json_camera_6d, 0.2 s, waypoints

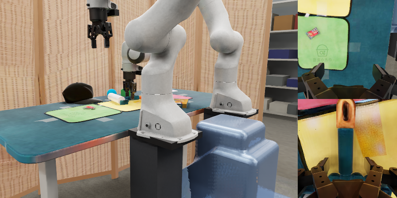R -116 -14 1514, 0 98 18, 51 15 -85, 62. L -212 -228 1085, 2 98 20, 73 12 -67, 85. Camera 288, 0 -98 -18
{"right": {"position": [-0.116, -0.014, 1.514], "rotation": [0.859, -0.093, 0.504, 0.512, 0.150, -0.846], "gripper": 0.062}, "left": {"position": [-0.212, -0.228, 1.085], "rotation": [0.680, -0.163, 0.715, 0.733, 0.123, -0.669], "gripper": 0.085}}

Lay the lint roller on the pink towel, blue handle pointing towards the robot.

{"right": {"position": [-0.118, -0.012, 1.516], "rotation": [0.861, -0.092, 0.501, 0.509, 0.153, -0.847], "gripper": 0.062}, "left": {"position": [-0.212, -0.228, 1.085], "rotation": [0.680, -0.163, 0.715, 0.733, 0.123, -0.669], "gripper": 0.085}}
